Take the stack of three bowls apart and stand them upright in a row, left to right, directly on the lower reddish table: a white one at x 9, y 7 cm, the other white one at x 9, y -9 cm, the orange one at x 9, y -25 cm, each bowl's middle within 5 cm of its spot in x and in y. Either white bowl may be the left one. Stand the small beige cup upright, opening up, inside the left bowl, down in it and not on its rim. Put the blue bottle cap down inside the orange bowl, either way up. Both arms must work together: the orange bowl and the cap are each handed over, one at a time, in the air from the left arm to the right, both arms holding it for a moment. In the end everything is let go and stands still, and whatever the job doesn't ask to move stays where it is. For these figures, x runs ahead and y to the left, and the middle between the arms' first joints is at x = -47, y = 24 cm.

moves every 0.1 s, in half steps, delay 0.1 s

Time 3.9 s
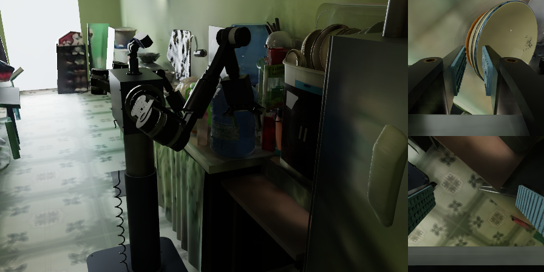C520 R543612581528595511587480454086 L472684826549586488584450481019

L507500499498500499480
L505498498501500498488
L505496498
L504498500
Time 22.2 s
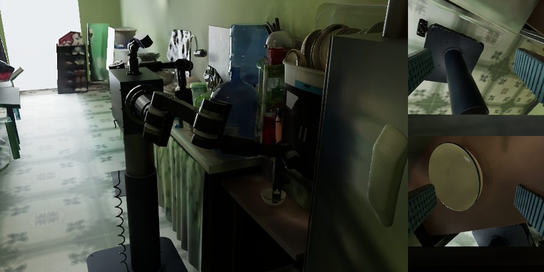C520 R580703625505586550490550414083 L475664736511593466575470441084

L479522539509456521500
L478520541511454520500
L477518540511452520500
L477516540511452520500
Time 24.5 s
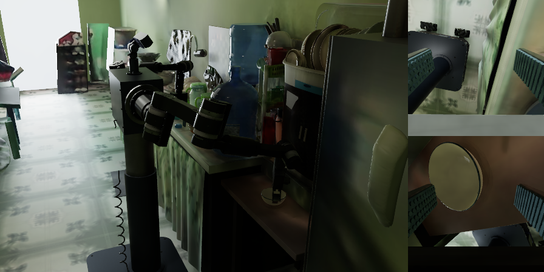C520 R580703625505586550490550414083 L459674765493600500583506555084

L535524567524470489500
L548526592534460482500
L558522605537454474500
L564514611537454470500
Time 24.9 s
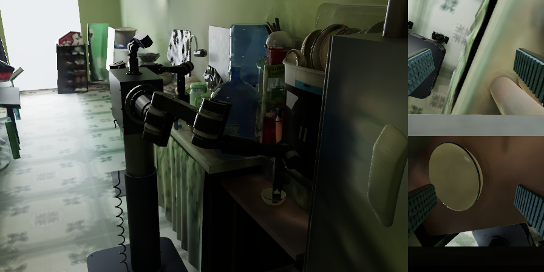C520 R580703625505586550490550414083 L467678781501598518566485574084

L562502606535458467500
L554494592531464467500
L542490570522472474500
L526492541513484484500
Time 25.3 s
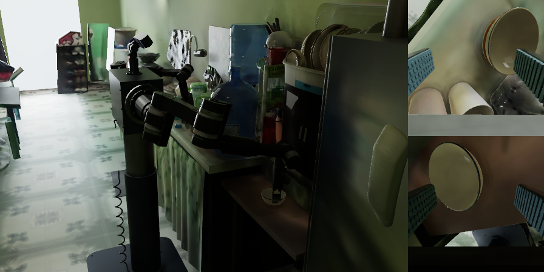C520 R580703625505586550490550414083 L479678801514589543534455582084

L511496515505496493500
hold
hold
hold
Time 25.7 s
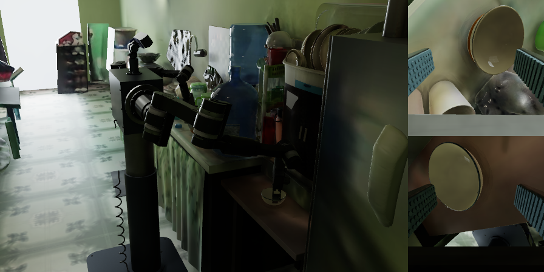C520 R580703625505586550490550414083 L481678805516587547528450582084

hold
L500512504502500496481
L502522510502500494481
L501518507502498496485
L501518507502498496486
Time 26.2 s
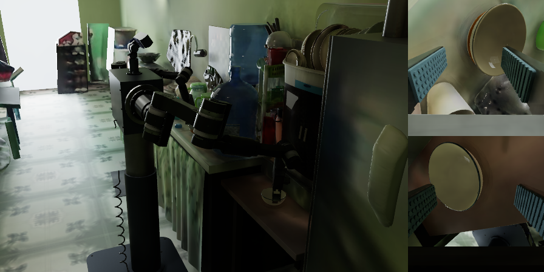C520 R580703625505586550490550414083 L481680806518586548527449581060

L502522510502500496488
L501516509501500498489
L502516510500500500489
L505522513500500500491
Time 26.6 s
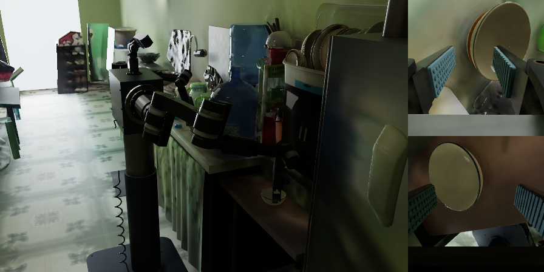C520 R580703625505586550490550414083 L482684807520585549526448581043

L502516510500500500492
L502516510500500500489
L503520512500500500490
L503516508500500500492
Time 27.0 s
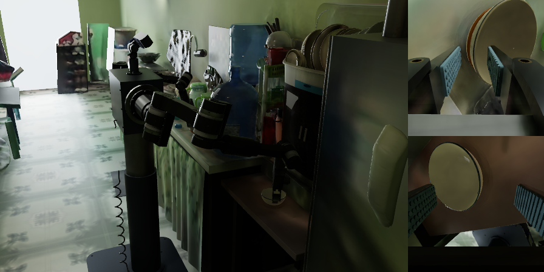C520 R580703625505586550490550414083 L483687809520585549526448581025

L501506503500500500480
L500502500500500500480
L500500500500500500488
L499500502
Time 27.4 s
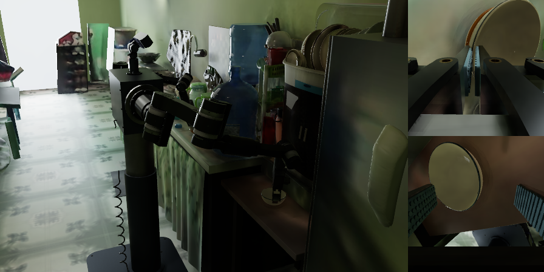C520 R580703625505586550490550414083 L483689810520585549526448581004

hold
hold
L500490500
L500478500
L502472501
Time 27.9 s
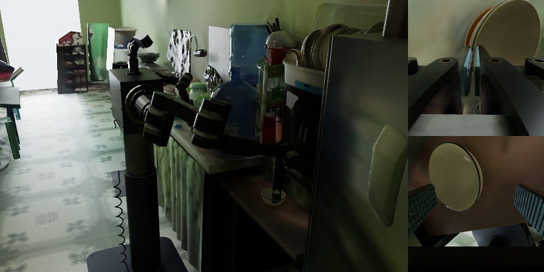C520 R580703625505586550490550414083 L483688810520585548526448581004

L502472501
L500472500
L500472500
L500472500
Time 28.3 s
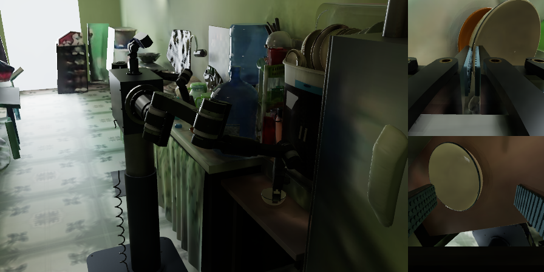C520 R580703625505586550490550414083 L483682810520585548526448581004

L500474500
L500484500
L502496501
L500500500
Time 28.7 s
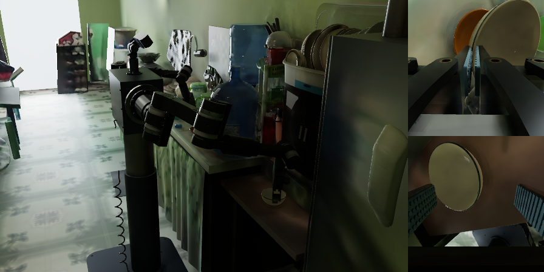C520 R580703625505586550490550414083 L483678810520585548526448581004

hold
L497498488499500502497
L483490454494504508497
L463480413490510520497
L439470387490514528497
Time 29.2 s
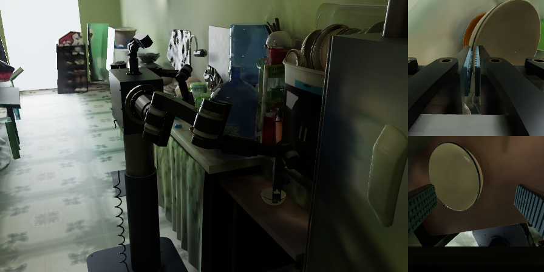C520 R580703625505586550490550414083 L480677804517588545530452582004

L417456378492518534497
L398446387496522540497
L390440410503524540497
L395440436506522537497
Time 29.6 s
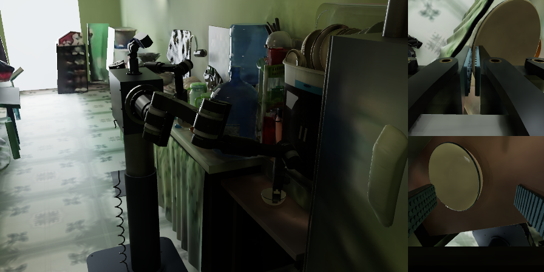C520 R580703625505586550490550414083 L461667780498591540552466578004

L415448460507518529497
L449466481506512518497
L481486494504504506497
L496496498
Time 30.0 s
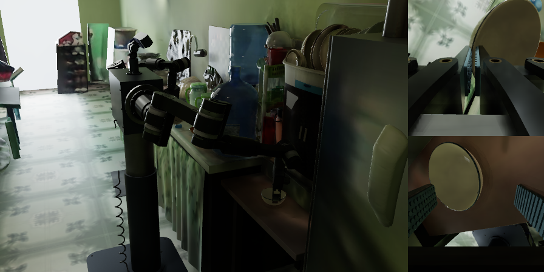C520 R580703625505586550490550414083 L447658773487588545566474571004

hold
hold
hold
L511504485495506502497
L540518445483518504497
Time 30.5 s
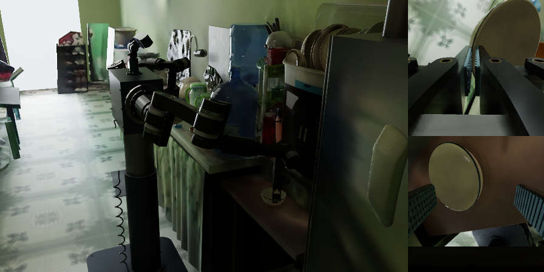C520 R580703625505586550490550414083 L447658772487588545566474570004

L574532390470534505497
L596538339460548503497
L604538299454556502497
L598532272451560499497
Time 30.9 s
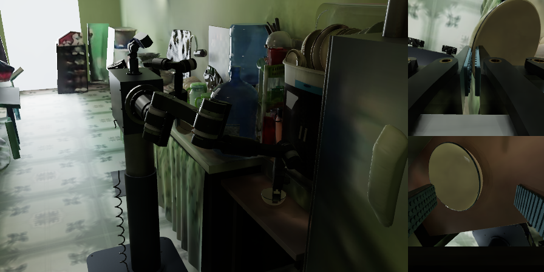C520 R580703625505586550490550414083 L463664746495597525585491553004

L583522266452556495497
L564510286459548494497
L545502326467538495497
L523500393480522496497
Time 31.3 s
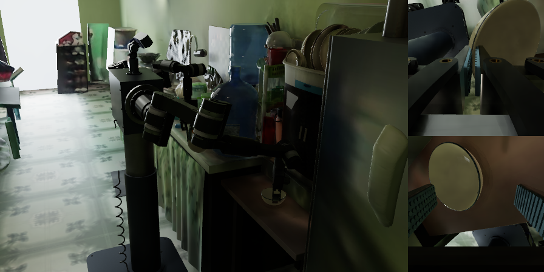C520 R580703625505586550490550414083 L480668701502600493598500518004

L509500458492508499497
L501500492
hold
hold
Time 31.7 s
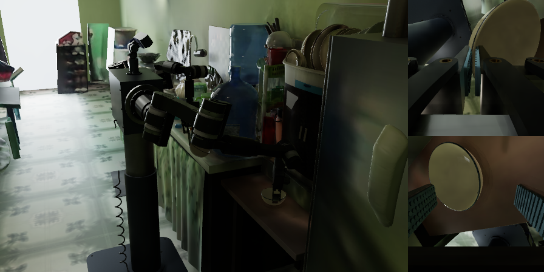C520 R580703625505586550490550414083 L482668692502599487599499511004

hold
L513504495499500497497
L553518483496502490497
L604536470493506482497
L644554463493508475497
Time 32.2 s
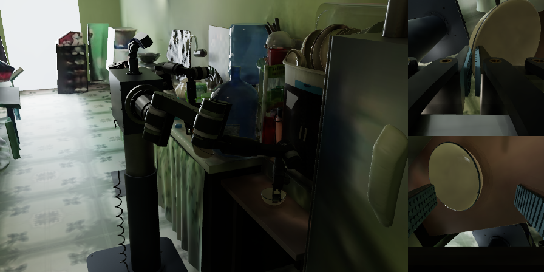C520 R580703625505586550490550414083 L490671689507599485599494509004

L665570463495508470497
L672584468499510467497
L663592478503512467497
L644596489509514469497
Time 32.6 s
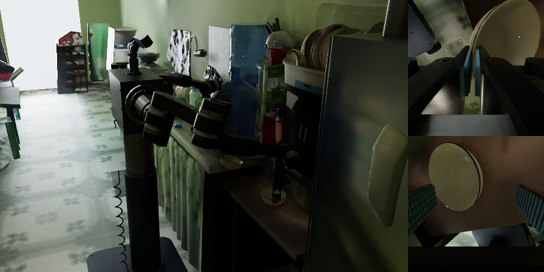C520 R580703625505586550490550414083 L525686683528594481596472502004

L617594495512516472497
L587582500514514478497
L556564500511512483497
L529538497506508490497
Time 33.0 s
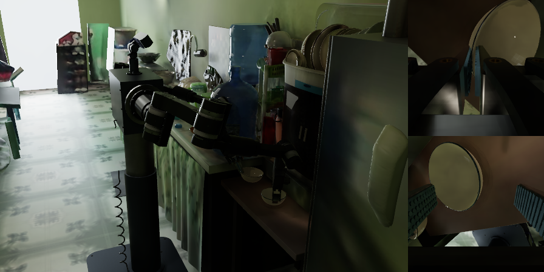C520 R580703625505586550490550414083 L548704683543589486589455489004

L510516498
L503504499
hold
hold
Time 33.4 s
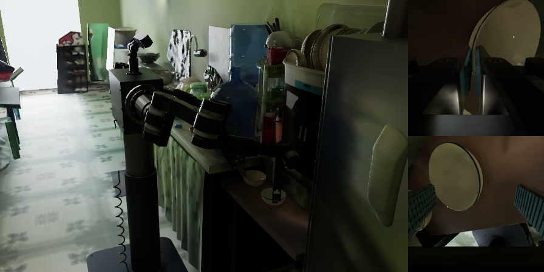C520 R580703625505586550490550414083 L550708683546588486587453486004

hold
L500510500
L500522500
L500522500
L501516498
L501512498
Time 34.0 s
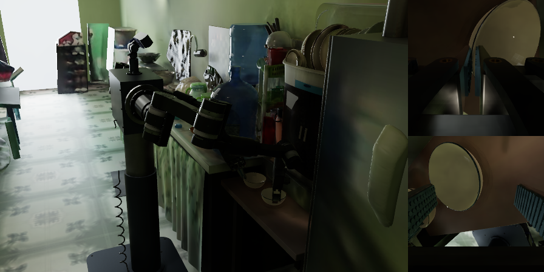C520 R580703625505586550490550414083 L551711683546588486587453486004

L500512500
L500506500501500498515
L500502500499500497515
L500500500500500500513
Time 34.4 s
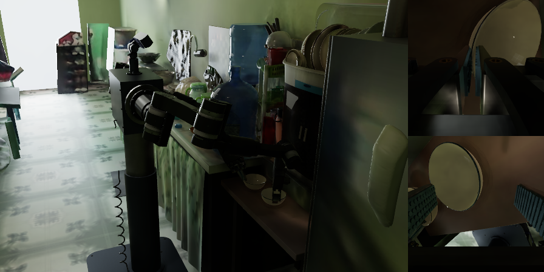C520 R580703625505586550490550414083 L551713682546587486586452485009

hold
hold
hold
hold
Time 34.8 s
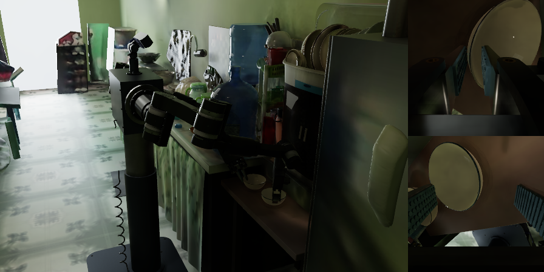C520 R580703625505586550490550414083 L551713683546588486587452486017

L495490502
L490482504
L488476502498500499522
L491476507500498500522
L490476504500500500540
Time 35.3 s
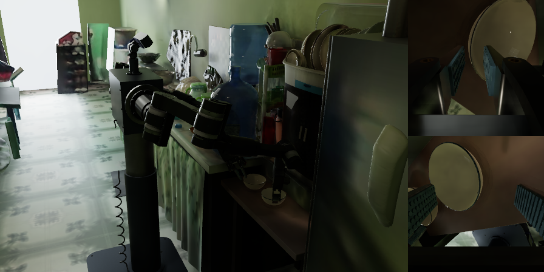C520 R580703625505586550490550414083 L549709683547587486586452485028

L490476504500500500527
L490476504500500500540
L490476504500500500526
L494486504500500500517
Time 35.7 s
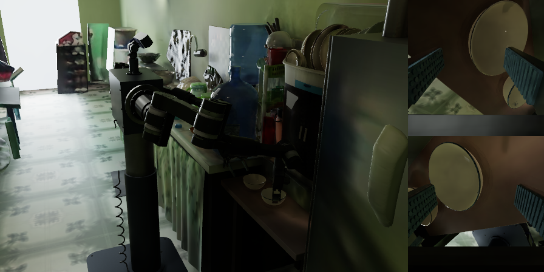C520 R580703625505586550490550414083 L546704683546587486586452485073

L499496502500500500505
hold
hold
L495498502499498502500
L479488509496496505500
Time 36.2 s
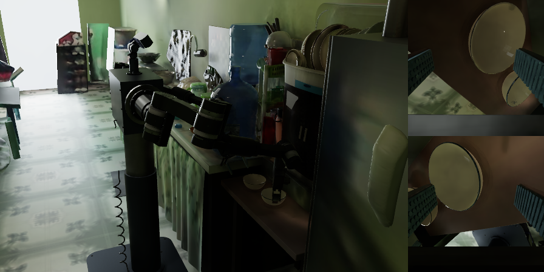C520 R580703625505586550490550414083 L546703684546588486586452485083

L456476516492494510500
L433468526492492514500
L411460532490492518500
L389456536491492520500
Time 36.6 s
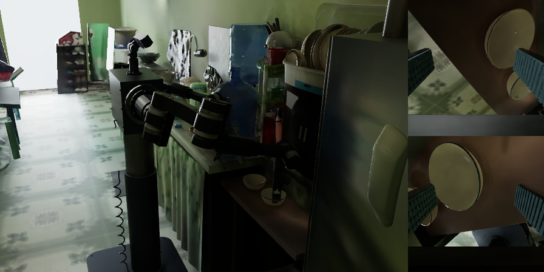C520 R580703625505586550490550414083 L534697687540590483591459492083

L376456541493492521500
L370458541495494522500
L371462539496494520500
L383468535497494516500
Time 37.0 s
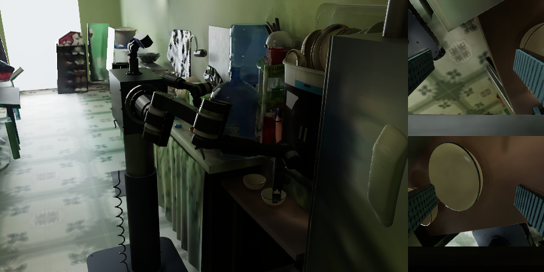C520 R580703625505586550490550414083 L508688694526594480596473499083

L408478528501496513500
L445488518501498509500
L480494507
L497498503
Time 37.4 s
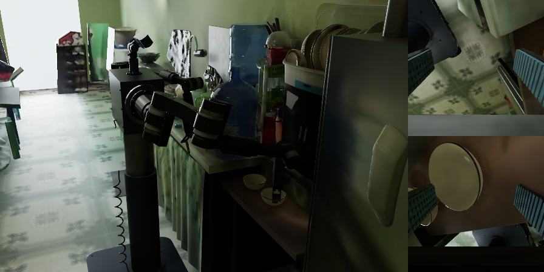C520 R580703625505586550490550414083 L491684698518596480598481501083

hold
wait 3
L499502508499494502500
L493506532497482507500
L485512561495468517500
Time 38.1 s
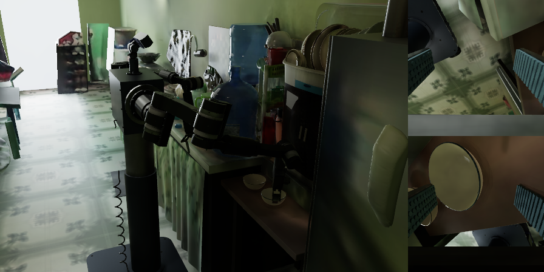C520 R580703625505586550490550414083 L491684701518596480598483505083

L475516589494454526500
L463518608491442531500
L449520617490434535500
L434518620491428537500
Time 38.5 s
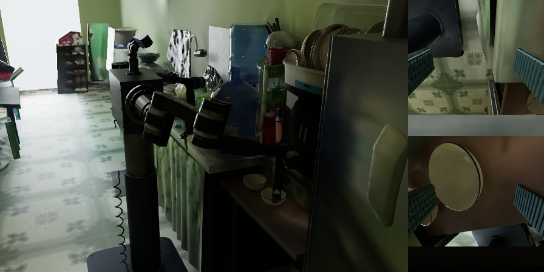C520 R580703625505586550490550414083 L485688719506598479591503541083

L423514615490426539500
L415510605489426541500
L411506593489428541500
L415500579491434537500
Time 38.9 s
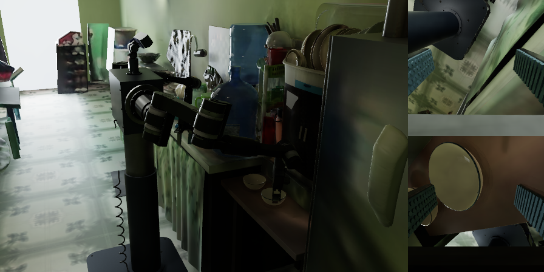C520 R580703625505586550490550414083 L468690742491595471552529580083

L422496563491440533500
L432494547493452527500
L449494533494464519500
L471496518497480512500
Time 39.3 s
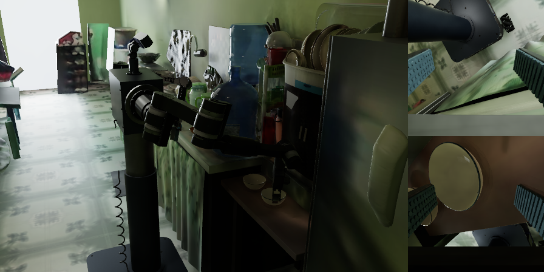C520 R580703625505586550490550414083 L453689754484590460509542591083

L488500508498492506500
L498500499
hold
hold
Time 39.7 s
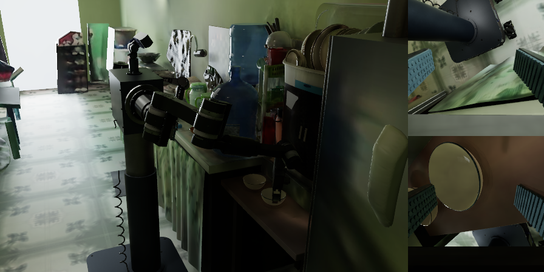C520 R580703625505586550490550414083 L450689755483589458502543590083

hold
L519500517496486498500
L566500565488450493500
L613498649480408485500
L620492750481382479500
L580486826488374477500
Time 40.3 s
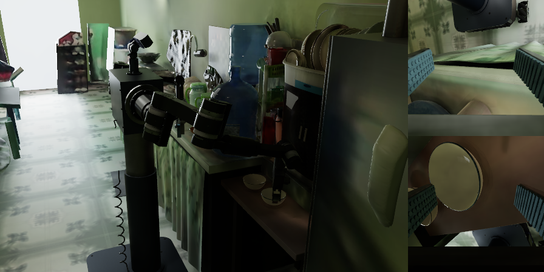C520 R580703625505586550490550414083 L467688777512584447466553577083

L526490706497426488500
L490488683502442490500
L487484670502448490500
L482492605502470494500
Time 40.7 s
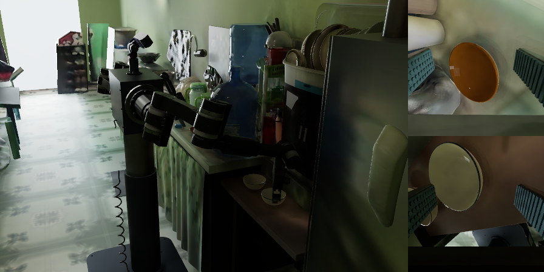C520 R580703625505586550490550414083 L473686825549579464435561545083

L496498516
L498500499
hold
hold
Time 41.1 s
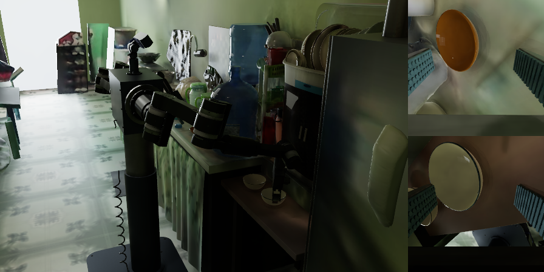C520 R580703625505586550490550414083 L471685832553579468432562540083

hold
L506510496500500500485
L512520492500500500485
L509514495500500500489
L509514493500502500487
